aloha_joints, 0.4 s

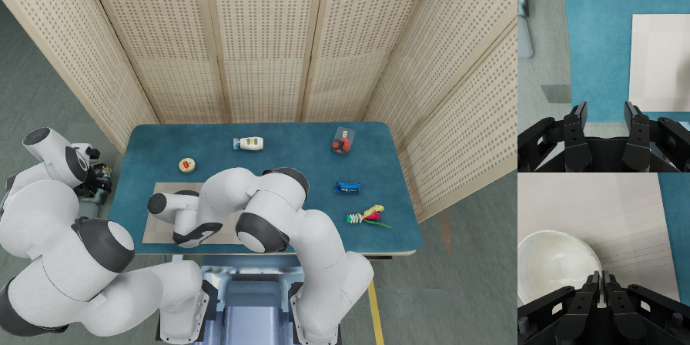R joints 43 31 19 -116 -37 143 149, 302 272 64, 20 -5 -98, -95 24 -21, 4. L joints 14 -15 28 -139 8 125 -9, 333 558 270, 0 0 -100, 1 -100 0, 45. Camera -92 -49 1166, 50 2 -87, 3 -100 -1
[0.246, -0.267, 0.483, -2.422, 0.146, 2.175, -0.165, 0.52, 0.755, 0.543, 0.331, -2.028, -0.647, 2.500, 2.606, 0.05]

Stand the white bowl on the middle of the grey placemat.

[0.246, -0.267, 0.483, -2.422, 0.146, 2.175, -0.165, 0.52, 0.752, 0.546, 0.333, -2.024, -0.639, 2.498, 2.604, 0.41]
